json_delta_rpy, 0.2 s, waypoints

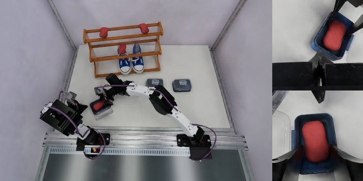R 229 275 38, -39 82 -43, 90 43 -1, 57. L 194 370 62, 72 -56 -42, -46 -83 32, 0. Camera -163 29 960, 47 2 -88, 2 -100 -1

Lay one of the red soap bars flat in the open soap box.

{"right": {"position": {"x": -2.0, "y": -1.9, "z": 0.3}, "rotation": {"roll": -1.3, "pitch": 0.1, "yaw": -0.9}, "grip": 0.63}, "left": {"position": {"x": 0.2, "y": 0.1, "z": 0.2}, "rotation": {"roll": 0.0, "pitch": -0.1, "yaw": 0.0}}}
